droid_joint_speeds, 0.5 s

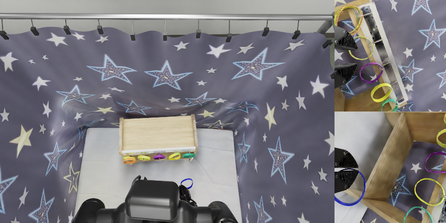R joints 64 -26 20 -118 21 -13 -24, 141 -124 184, 87 25 -42, 39 -87 29, 3. L joints 40 31 -31 -97 -44 -40 56, 180 86 281, 90 -34 25, -22 -88 -41, 24. Camera 65 -43 1498, 37 -1 -93, -2 -100 0

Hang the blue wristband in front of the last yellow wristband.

[-0.30, 0.02, 0.09, 0.04, 0.58, -0.27, -0.24, 1.00, 0.00, 0.00, 0.00, 0.00, 0.00, 0.00, 0.00, 0.77]
